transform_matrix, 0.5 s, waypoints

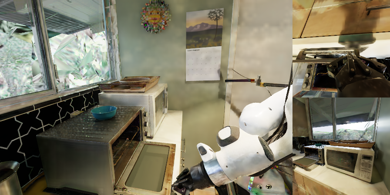R 318 306 41, 77 0 -64, 0 100 0, 0. Camera 220 762 499, 36 -91 -23, -93 -36 -4
matrix: -0.637 0.002 0.771 0.318 0.003 1.000 0.000 0.306 -0.771 0.002 -0.637 0.041; gripper: 0.000

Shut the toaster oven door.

matrix: -0.638 0.010 0.770 0.329 0.003 1.000 -0.010 0.308 -0.770 -0.004 -0.638 0.122
